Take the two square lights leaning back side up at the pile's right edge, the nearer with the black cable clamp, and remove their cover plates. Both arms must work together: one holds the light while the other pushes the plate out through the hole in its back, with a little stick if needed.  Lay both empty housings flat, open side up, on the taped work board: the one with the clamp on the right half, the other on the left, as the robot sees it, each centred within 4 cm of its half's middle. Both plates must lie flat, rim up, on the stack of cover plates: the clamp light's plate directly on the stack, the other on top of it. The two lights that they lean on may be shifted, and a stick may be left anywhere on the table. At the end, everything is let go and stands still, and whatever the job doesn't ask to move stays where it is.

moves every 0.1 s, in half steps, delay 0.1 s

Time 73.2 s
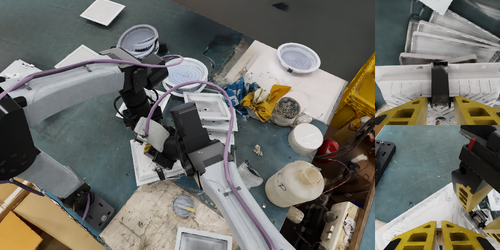C563 R470643310426562526533500595004 L471651321516596477596490527024

R527542495496506490497 L506494491497500495490
R528546492494506490496 L506494491496500493490
R531548493493506488496 L506494491496500493490
R530548491490506487497 L506494491494500494490
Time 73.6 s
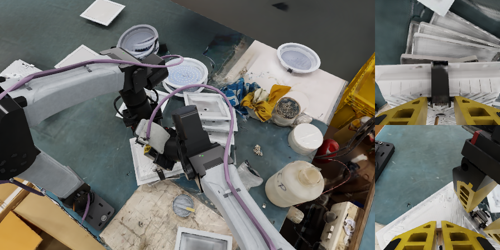C563 R470645311425560527532498595004 L471651322516596477596491527024

R527544491490506487496 L506494491495500496490
R527540491490506487496 L505496492
R525540492490506487497 L503496493
R526540493489506486496 L501496495
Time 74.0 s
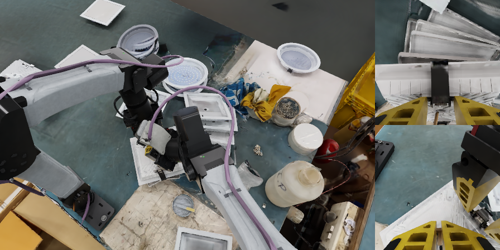C563 R470645310424560527532499595004 L471651321517596476596490526024

R526538493489506486496 L502496496
R527538495491506485497 L501496497
R527538495491508485497 L501496497
R527538495492508486496
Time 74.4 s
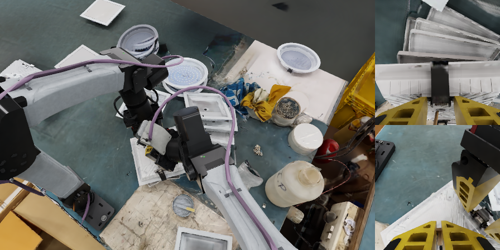C563 R470645310424560526532499595004 L471651321517595476596489526024

R527538495492508486496
R527538495492508486497
R527538498492508486497
R527538498492508486496
R527538498492508486496
R527538498492506486496
R527538498492506486497
R527538498492508486497
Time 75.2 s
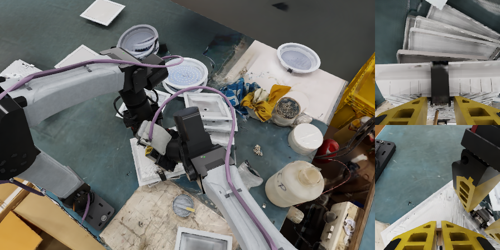C563 R470645310424559526532499595004 L471651320517595475596489526024

R527538498491508485497
R527540498491508485497
R527540498491508485497
R527540498491508485497
R527540498491508485497
R522526501491508485497
R517514501491508485497
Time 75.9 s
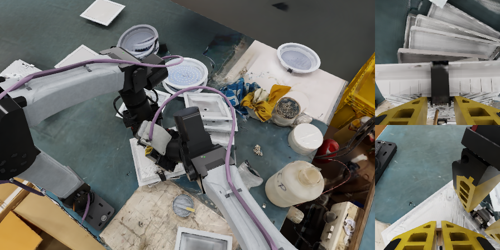C563 R470645310424559526532500595004 L471651320517595474596490527024

R512498504493508485497
R505484509494508487497 L500504504
R499474510497506488497 L498508504
R494466509498506489497 L494512509505502504490
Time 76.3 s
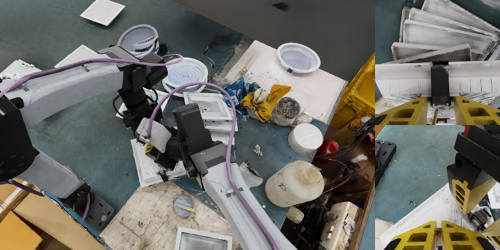C563 R471643310426562525533501594004 L473649319521594472595487528024

R497464507496506490497 L488516515504504507490
R503462505498506492497 L486518516501504506490
R509468506498506492497 L486518516499504505490
R512474504498506492497 L488518515493506504490
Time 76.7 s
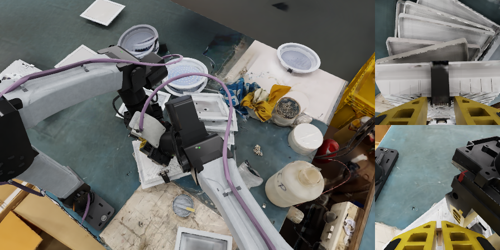C563 R468637311426563525533501594004 L473649318522593471595486528024

R512480504499506494497 L488516512490504504490
R512482504499504494496 L491514508489506502490
R529484498499504494497 L490512504488506500490
R544484494501504495497 L490512504487506501490
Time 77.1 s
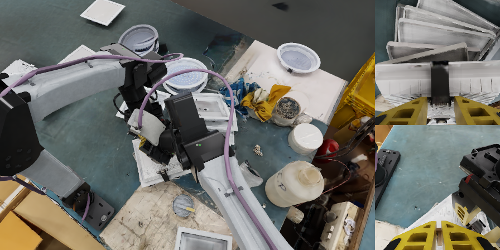C563 R469635310427564524533502594004 L473649320523592468595486527024

R545486493502504496497 L490512504489504502490
R549478489505504497497 L490512504489504502490
R547460492509502499497 L489512502489504502490
R542444493513502502497 L489512502490504504490
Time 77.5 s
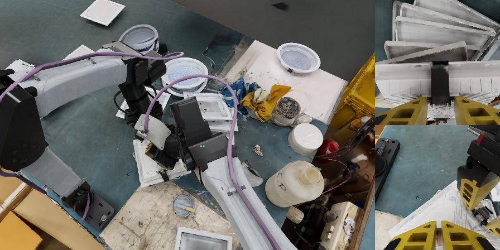C563 R473640308429567522534506594004 L473649320524590464595486527024

R537440496514500503497 L489514502492504502490
R534448494513500502497 L488512500493504504490
R527460495510500501497 L488512503492504502490
R526470493510500501496 L488512503490502504490
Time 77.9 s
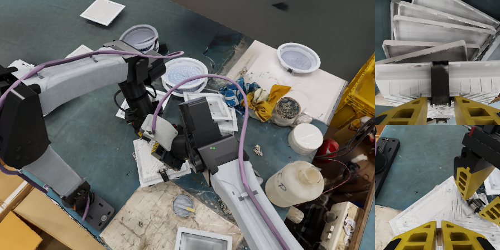C563 R477637307429567523535505594004 L473649320524589461595485526024

R526472496510500501497 L489512502489502502490
R525468499511500503496 L495506499491502501490
R521458504514500503497
R516454504514500503496
